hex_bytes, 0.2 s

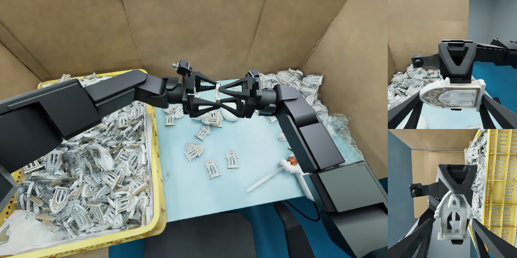R 75 364 316, -99 -1 11, -1 100 1, 52. L 61 371 325, 100 0 -7, -7 -1 -100, 72. Base. Camera 635, 0 86 50, 100 1 0

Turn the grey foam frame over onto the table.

7F381280880E80D818C768058057FE7F58067FD644800800800
